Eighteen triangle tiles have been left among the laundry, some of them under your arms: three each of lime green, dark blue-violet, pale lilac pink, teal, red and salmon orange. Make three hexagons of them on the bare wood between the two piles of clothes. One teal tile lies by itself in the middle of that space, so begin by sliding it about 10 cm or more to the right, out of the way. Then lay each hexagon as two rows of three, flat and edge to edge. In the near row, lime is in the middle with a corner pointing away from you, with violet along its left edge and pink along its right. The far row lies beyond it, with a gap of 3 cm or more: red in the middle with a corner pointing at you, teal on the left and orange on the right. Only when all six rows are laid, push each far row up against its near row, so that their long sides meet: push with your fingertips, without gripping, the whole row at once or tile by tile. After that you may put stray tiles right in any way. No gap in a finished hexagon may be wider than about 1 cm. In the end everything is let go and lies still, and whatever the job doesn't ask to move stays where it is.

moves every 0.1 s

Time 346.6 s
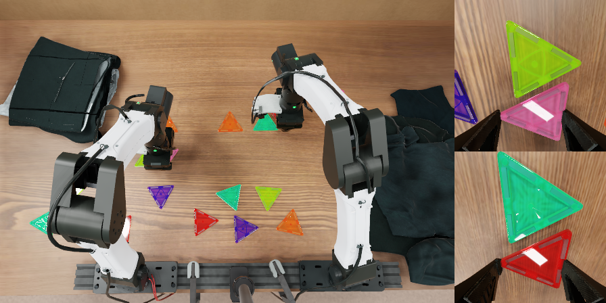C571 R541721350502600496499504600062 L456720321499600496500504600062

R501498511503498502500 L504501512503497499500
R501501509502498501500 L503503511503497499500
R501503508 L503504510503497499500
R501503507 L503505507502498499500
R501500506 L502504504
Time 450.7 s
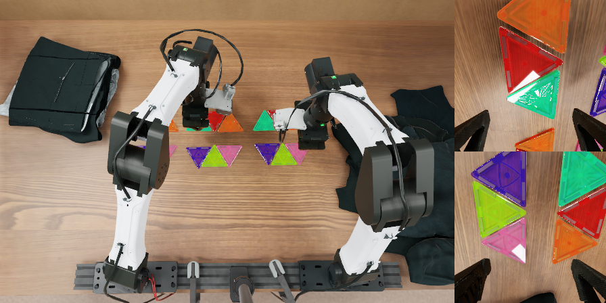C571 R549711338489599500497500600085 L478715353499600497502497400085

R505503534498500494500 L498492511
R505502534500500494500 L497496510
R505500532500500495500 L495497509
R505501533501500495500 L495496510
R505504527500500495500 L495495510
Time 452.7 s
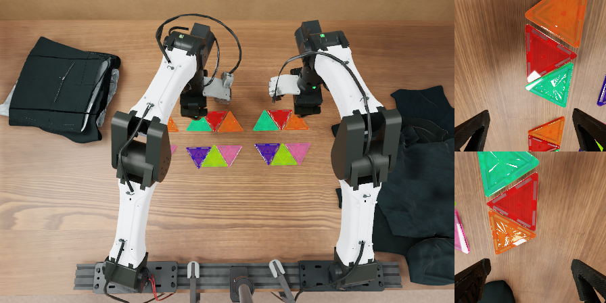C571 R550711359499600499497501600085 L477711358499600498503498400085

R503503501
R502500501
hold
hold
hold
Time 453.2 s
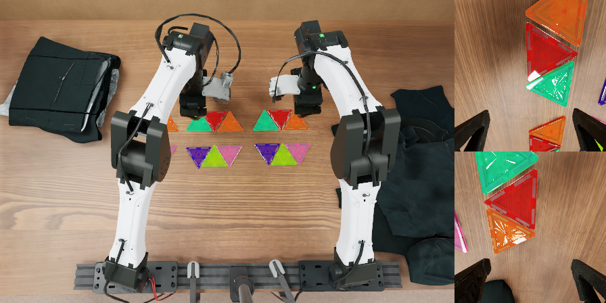C571 R550711359500600499497501600085 L477711358499600498502498400085

hold
R500504502500500500460 L501502503501500500460
R500506505500500500460 L501505505501500500460
R500509509500500500460 L500509509501500500460
R501511511500500500461 L500512510500500500461
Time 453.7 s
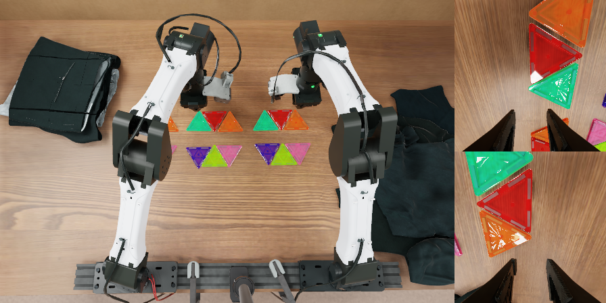C571 R550713361500600499497501600024 L477713360499600498502498400023

R501511511500500500473 L499513512500499500473
R501511510500500500493 L498513513501499500494
R502510510 L498508511
R503510510 L498505510
R504507508 L499506508
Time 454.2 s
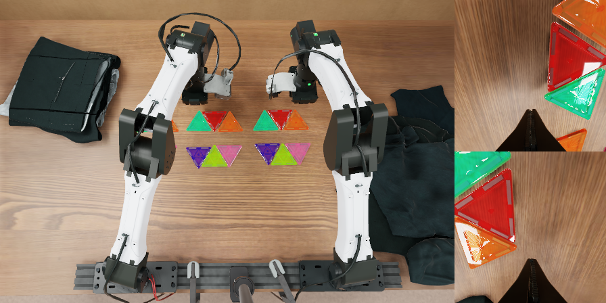C571 R549718365500600499497501600003 L477717364499600499503499400003

R504505506 L499508506
R504502503 L498508503
R504503502 L498508503
R505506501 L498508502
R505509501 L498509502
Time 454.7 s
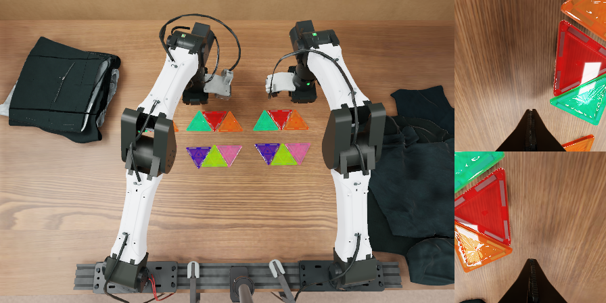C571 R549719366500600498497502600003 L477719365499600499503499400003

R505512500 L498512500
R505513498 L497513497
R506513496 L497512495
R506511495 L497510495
R506510495 L497510495
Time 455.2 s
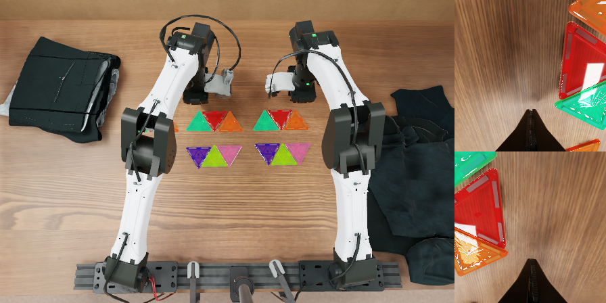C571 R549720367500600500497500600003 L478720366500600501503501400003

R506509495 L497509495
R506509496 L497509495
R505506497 L498506496
R503503499 L498503498
R501502499 L499501499
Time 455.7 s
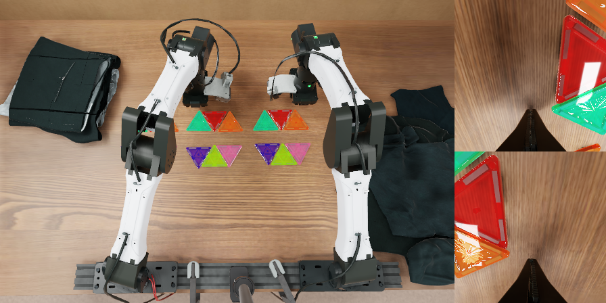C571 R551722366501600498497502600003 L477722365499600498503498400003

hold
hold
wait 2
R497502497 L501502497
R495505494 L502504494
R496502489 L502501489500501500500
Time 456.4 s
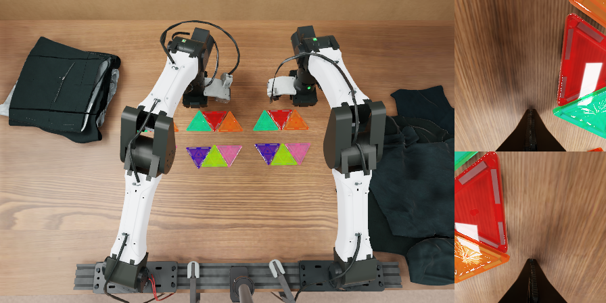C571 R551723366500600499497501600003 L477723365500600500503500400003

R496500485 L502501484
R497500481 L502501480
R497500477 L502501477497501501500
R497500477 L502501477497500501500
R497500476 L503501477497500501500
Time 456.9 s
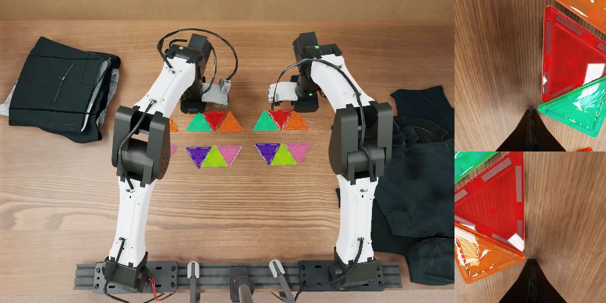C571 R551723362500600501497499600002 L476723361500600502503502400003

R497500477 L504501477497500501500
R496500476 L505501476497500501500
R496500477 L506501476
R495500476 L506501476
R496500481 L506501476
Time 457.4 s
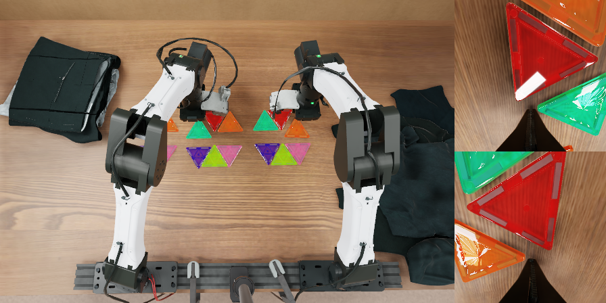C571 R552723356500600501497499600002 L476723356500600501502501400003

R496500486 L506501476
R496500490498501500505 L505501481
R496500491498501500505 L505501486
R496500491 L505501489
R496500491 L505501490
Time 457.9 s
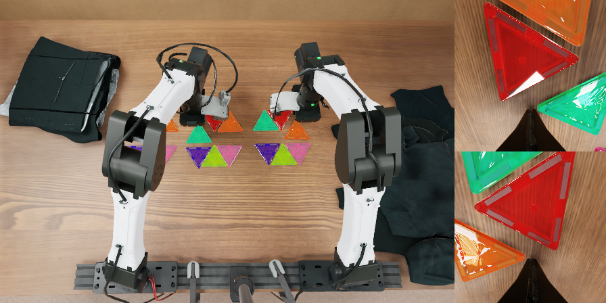C571 R552723355500600501497499600003 L476723352499600501503501400003

R495495495500500500500 L505501490
R494490499501500500500 L505501490
R494481500 L506495496500500499500
R494472502 L507490502502500499500
R482473510503500501500 L505482504
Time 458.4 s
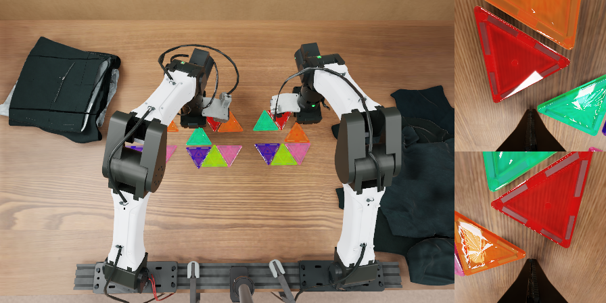C571 R552722353501600497497503600004 L476723350498600499503499400003

R468477522507500502500 L505473507
R457483523507501502500 L491474519504500498500
R453491519504501502500 L479476533507499497500
R460494515502502501500 L474483534506500497500
R465492516502503501500 L464489534504500498500
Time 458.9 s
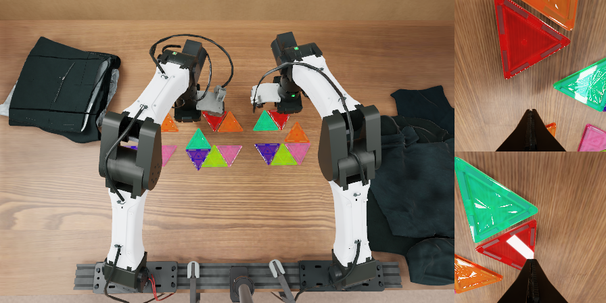C571 R539719360500600502494498600004 L473718352499600498504498400003

R469490516503503502500 L463495532503502499500
R472489516504503502500 L467496531503503499500
R474490512503503502500 L471494528503503499500
R477493510503502502500 L477495526504503499500
R480496508503502502500 L480497523504503499500
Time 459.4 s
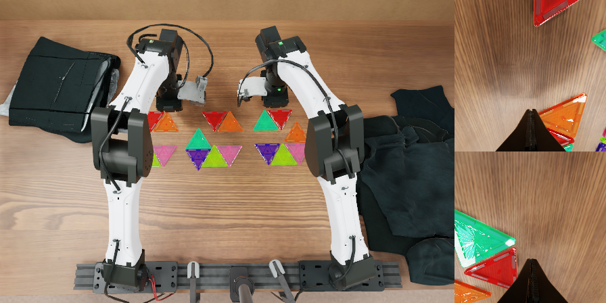C571 R530720364499600503495497600004 L460719360499600496505496400003

R483497506503502501500 L483499520503503499500
R484496506503502501500 L485499518503502499500
R486493506503501502500 L488498516503502499500
R489494505503501502500 L492498514504501499500
R491496505503501501500 L494500514504501499500
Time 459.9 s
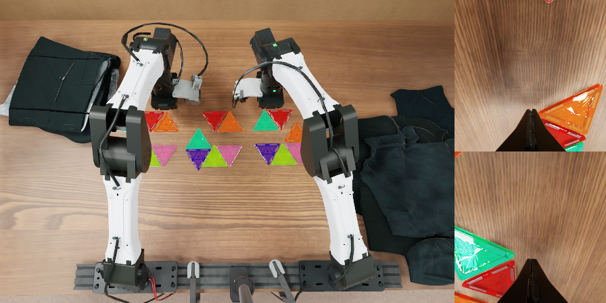C571 R528721365499600503496497600004 L457721361499600495504495400003

R492499504 L495502513504501499500
R492501503 L495505512504501499500
R493502502 L494505511504501499500
R494502499 L494504507
R494502498 L494502506
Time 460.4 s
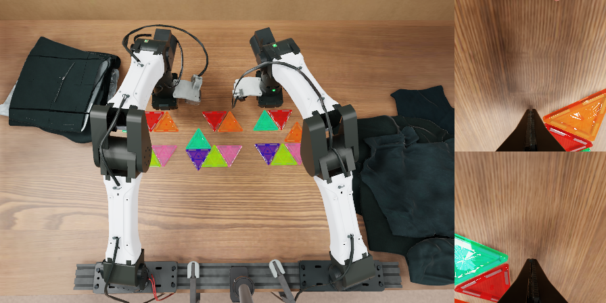C571 R527722366499600505496495600004 L457722362499600497504497400003

R494501498 L494500508
R494500498 L494500508
R494500498 L495499507
R495499499 L497499506
R496499499 L499498505
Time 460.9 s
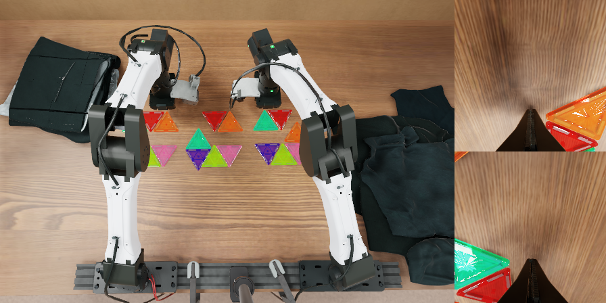C571 R526722365499600505496495600004 L455723363499600497503497400003

L501497505
L501497504
L500497503
hold
hold
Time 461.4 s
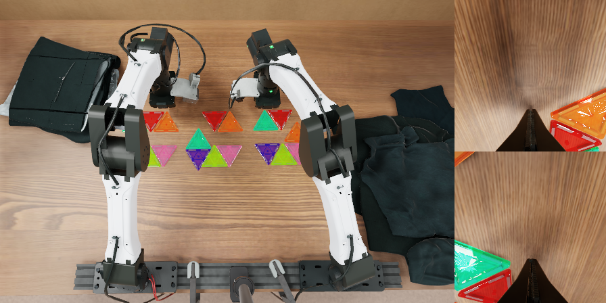C571 R526722365499600505497495600004 L455722364500600499503499400003

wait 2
R499501498 L500502497
R499504494 L501505495
R499504489 L501505489
R500500484 L502503480
R500500480 L502501476497501501500
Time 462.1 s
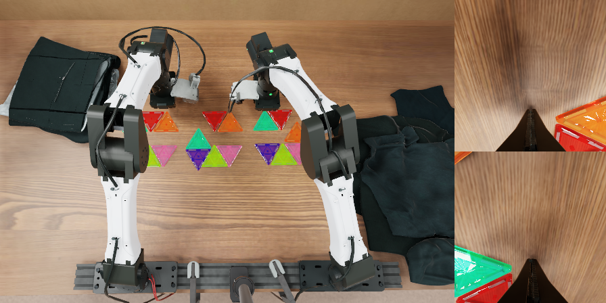C571 R526723364499600508497492600004 L455723365500600502503502400003

R500500477497500500500 L502501473496501501500
R500500477497500501500 L503502472496500501500
R500500476 L502502472496500501500
R500500476497500501500 L502501472496500501500
R500500475497500501500 L502502472496500501500
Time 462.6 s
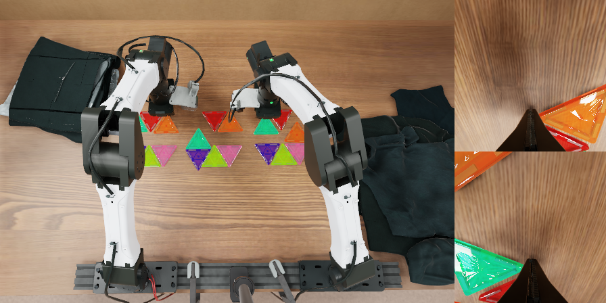C571 R526723358499600508497492600004 L455723359500600502503502400003

R499500476497500501500 L502502472496500501500
R499500476497500501500 L503502472496500501500
R499499481497500501500 L503501476496500501500
R500499486497500501500 L502501480496500501500
R500499489 L503501484497500501500
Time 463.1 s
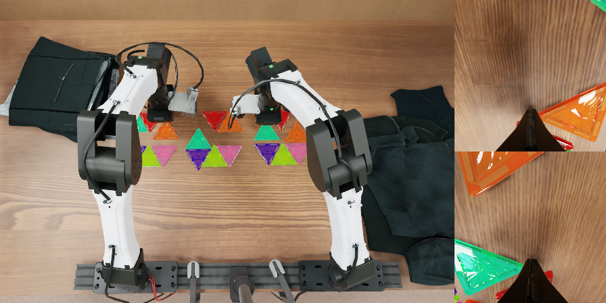C571 R526723354500600507497493600004 L455723355500600501503501400003

R500499490 L503501485
R500499490 L503501486
R500499490 L503501486497500501500
R498494495500500502500 L503496490499500501500
R495488501502500503500 L504491497501500500500
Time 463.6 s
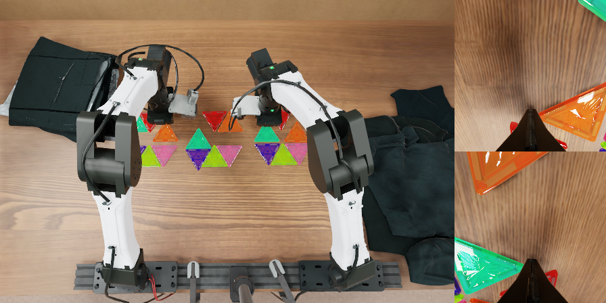C571 R527723353500600506497494600004 L455723353500600500502500400003

R495479505502500503500 L503482502
R495470506502500503500 L502474504
R481472514505500503500 L493475512503499500500
R465476527509500503500 L484477523506499500500
R462483526509500503500 L481484522506500500500
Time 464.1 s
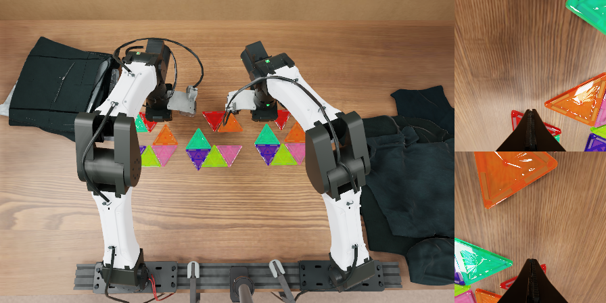C571 R521717355498600508496491600004 L454719353500600499503499400003

R462495522506501500500 L471491520503500500500
R465500521504502499500 L466496519
R463498526505502499500 L463499521
R474495522506502499500 L474500516
R480497519507502499500 L474500515
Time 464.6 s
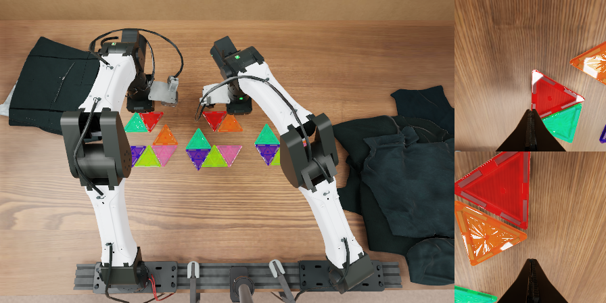C571 R506718360498599510495490599004 L442717359500600499504499400003

R486499516506502499500 L475498516
R488501516506502499500 L473499517501502500500
R492502513505502498500 L477500513
R495504510504501498500 L481503511
R498504509504501499500 L485505511500501500500
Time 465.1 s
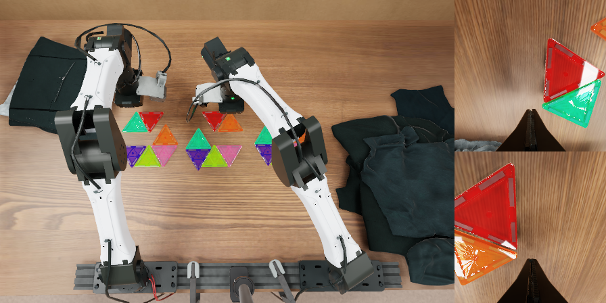C571 R502720363500599513496487599004 L434717362500600499503499400003

R500504509504501500500 L486506510
R501504508503501500500 L488505508
R503503505 L491506506
R502500506 L493506506
R502500506 L495508506
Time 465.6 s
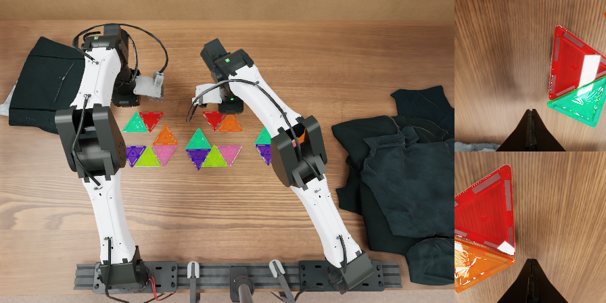C571 R501722363499599514496486599004 L432720363500600498503498400003

R502500506 L495510504
R502500506 L495510504
R502500506 L495510501
R502500505 L495510499
R501500504 L495509499
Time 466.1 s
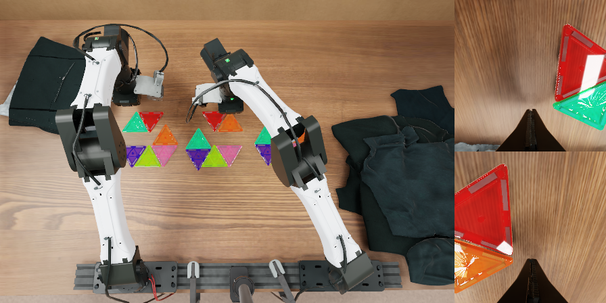C571 R501722364500599515496485599004 L432720365500600499503499400003

R500500502 L496508499
L495508499
L496508499
L496507499
L497504499
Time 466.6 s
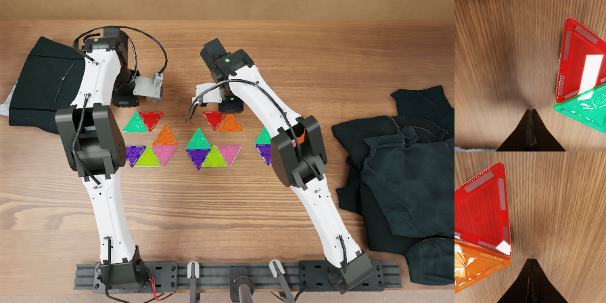C571 R502722364500599515496485599004 L431722364500600498503498400003

hold
hold
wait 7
R503499501 L499503498
R506499501 L498505495
R504502496 L499503491
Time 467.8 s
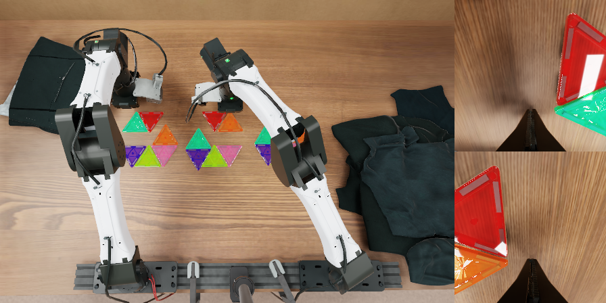C571 R501722365499599517496483599004 L431723364500600499503499400003

R503505490 L499501486
R505501484 L499501482
R505500480 L499501479
R507500477497500498500 L499501478497500500500
R506500475497500498500 L500501478497500500500
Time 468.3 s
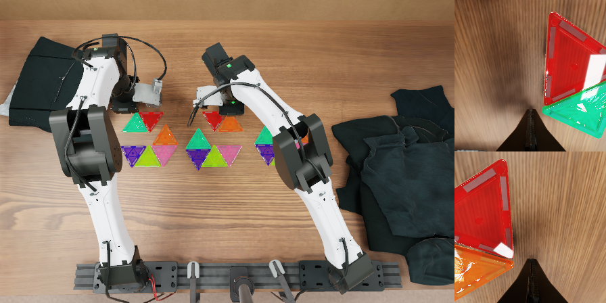C571 R502723363499598519497481598004 L431723361500600502503502400003

R505500474497500498500 L500501478497500500500
R504500473496500498500 L499501478497500500500
R503500472496500498500 L500501478497500500500
R503500473497500499500 L500501477496500500500
R503500472497499499500 L500501477496500500500
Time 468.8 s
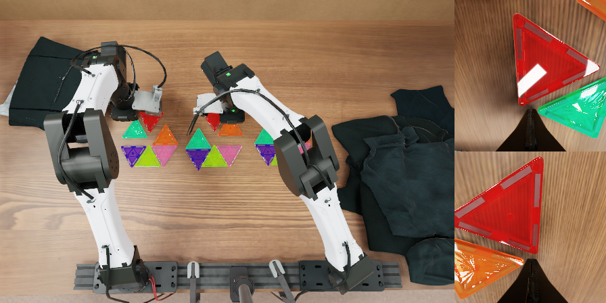C571 R503723357500598519497481598004 L431723355500600501502501400003

R503500472496499499500 L499501478
R504500477496499499500 L500501482
R504500482496500500500 L500500486
R504500485496500500500 L500500490
R504500486496500500500 L500500491
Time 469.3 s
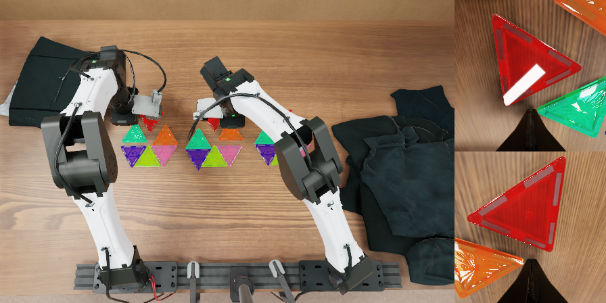C571 R503723354501598519498481598004 L431723352500600501502501400003

R504500486496499500500 L500500491
R504500486496499500500 L500500491
R501493490498499501500 L500495495500500500500
R497486496501499502500 L499491499501500501500
R496478500 L499482500
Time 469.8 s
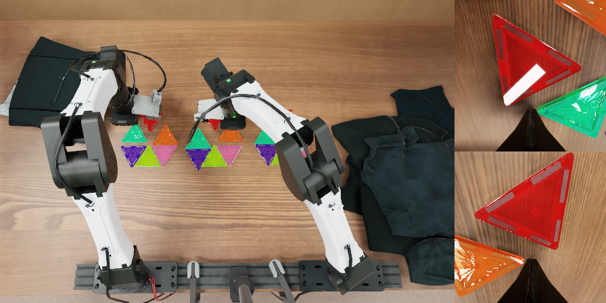C571 R503723353501598518497482598004 L431723352500600500502500400003

R496469502 L499473502
R506460507500499503500 L502474508
R513451517501500504500 L505477519506500501500
R514452520502499505500 L507482519505500501500
R525464526503499505500 L511486518503499501500
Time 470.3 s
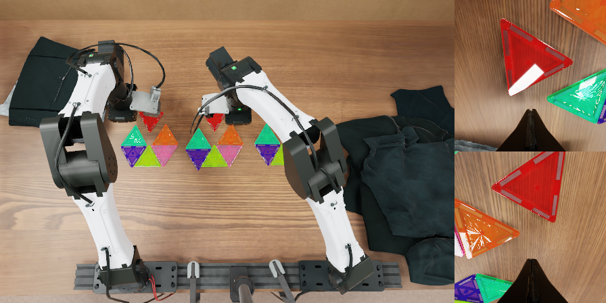C571 R508715353502599511498489599004 L431719353500600499502499400003

R533476525501499504500 L515490519
R533481521500498503500 L517493518
R534485523500497503500 L518492518
R534492522500496502500 L517491519
R533498520499496502500 L516491519502499501500
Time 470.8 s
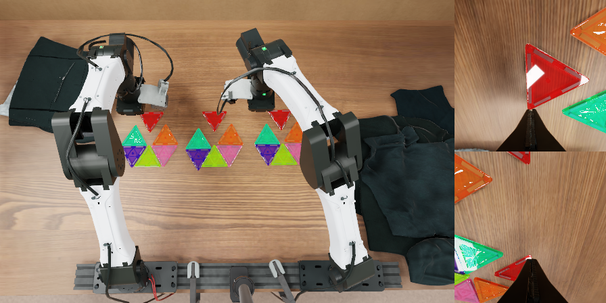C571 R521711359501600508500492600004 L436719357500600499502499400003

R535505519497497501500 L517491519
R533510517496497500500 L516491518
R530512516496497500500 L515491517
R519508512498496501500 L511491512
R513509511498496501500 L509494510502498500500
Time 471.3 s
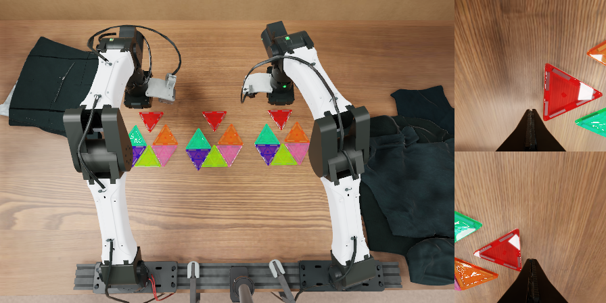C571 R535715364501600502499498600004 L440719362500600498501498400003

R509510509498497501500 L508496509
R509513509497498501500 L508497509
R511513507497498501500 L509497508
R510509507 L509495508
R507507507 L508496508
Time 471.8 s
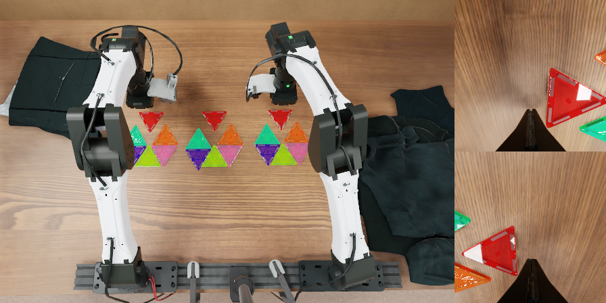C571 R537719365502600499498501600004 L441721363500600497502497400003

R504507506 L507498507
R503510505 L507500507
R503513504 L507502505
R504514502 L507503503
R504513500 L507503501
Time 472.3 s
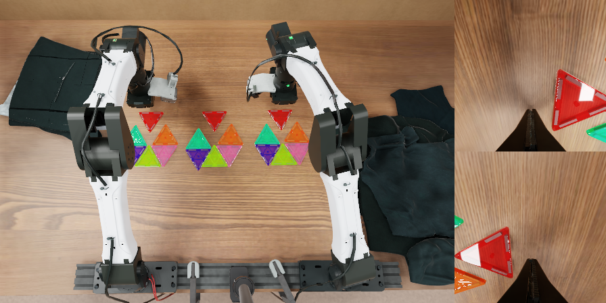C571 R537719366501600500498500600004 L441722364500600499502499400003

R504512500 L507502500
R504511500 L507501500
R504511500 L507500500
R505511499 L507500500
R505511499 L506500500
